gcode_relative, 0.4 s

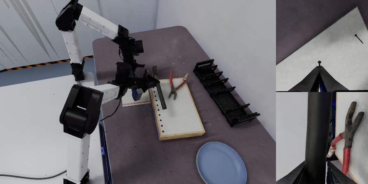R 407 48 136, 97 -10 -20, -19 9 -98, 21. L 310 191 53, 10 -28 -95, 77 -59 25, 0. Camera 209 -374 719, 13 55 -82, 97 -23 0

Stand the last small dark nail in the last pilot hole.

T1 G91 G1 X0.0 Y0.0 Z0.0 A0.0 B0.0 C0.0 S0.0
T2 G91 G1 X8.1 Y-3.6 Z10.4 A2.4 B-11.5 C-11.5 S0.0
